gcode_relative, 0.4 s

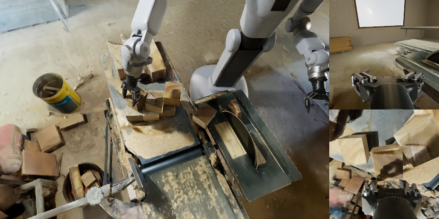R 487 -724 145, 24 -23 -94, 70 72 0, 65. L 539 227 113, 95 -12 -27, -13 -99 -3, 102. Camera 923 -545 918, -45 0 -89, 0 100 0

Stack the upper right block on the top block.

T1 G91 G1 X3.4 Y2.5 Z-1.5 A0.0 B0.1 C-0.2 S86.2
